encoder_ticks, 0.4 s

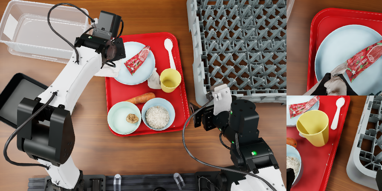R joints 10 39 23 -22 -9 -4, 248 -179 149, 73 29 -62, 32 -95 -6, 92. L joints -18 109 86 -41 -6 -26, 441 120 133, 43 -5 -90, 12 -99 11, 10. Camera 43 32 891, 30 -2 -95, -3 -100 1
2157,2491,2313,1794,1941,2008,92,1843,3286,3022,1583,1984,1754,10

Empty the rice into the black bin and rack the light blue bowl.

2190,2599,2406,1736,1919,1964,92,1930,3271,3103,1574,2011,1874,0
